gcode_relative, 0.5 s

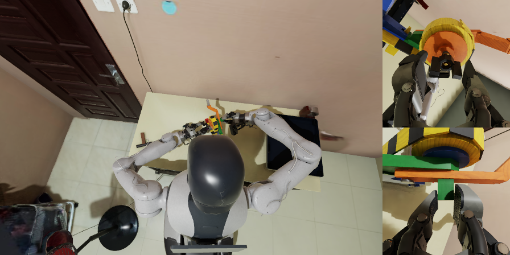R 472 -149 157, 16 87 -47, 62 28 73, 20. L 428 -22 143, 41 -91 3, 65 31 70, 44. Camera 26 56 1227, 34 1 -94, -1 -100 -1

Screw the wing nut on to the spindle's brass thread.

T1 G91 G1 X0.0 Y0.0 Z0.0 A0.0 B0.0 C0.0 S0.0
T2 G91 G1 X2.3 Y-5.1 Z-0.8 A0.0 B0.0 C0.0 S0.0
